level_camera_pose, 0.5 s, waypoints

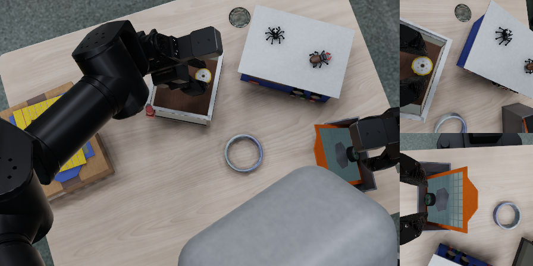R 317 1100 148, -24 97 -5, -20 1 98, 43. L 7 1148 305, 47 88 6, 13 0 -99, 33. Camera 1233, 0 99 16, 100 0 0
R579775287476597495480501598043 L502787326547588506513500401033

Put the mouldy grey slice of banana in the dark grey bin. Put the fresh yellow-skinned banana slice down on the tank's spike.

R579775287476597495480501598044 L501789325547588506513500401026
